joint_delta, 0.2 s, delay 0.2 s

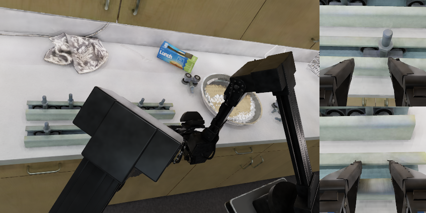R joints 27 50 46 32 -62 4, 386 -211 50, 83 -13 -54, -15 -99 0, 33. L joints -53 44 25 -61 -43 24, 383 -15 81, 81 -10 -58, -14 -99 -2, 40. Camera 29 193 710, 51 -46 -73, -37 -88 30

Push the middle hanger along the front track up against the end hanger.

R497514501497507508501 L499506494513500492499
